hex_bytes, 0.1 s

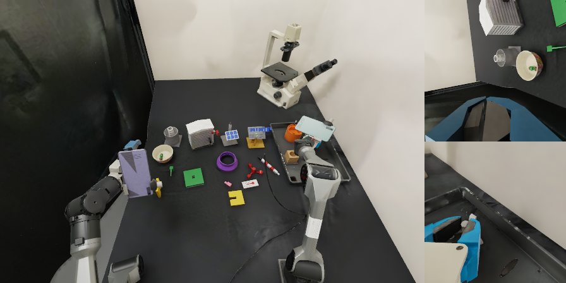R 557 814 727, 59 49 65, 74 1 -68, 16. L -261 590 444, 17 47 87, -8 88 -47, 48. Camera 858, -1 75 66, 100 1 0

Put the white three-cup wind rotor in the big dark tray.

800800800800800800FF0800800800800800800AD5
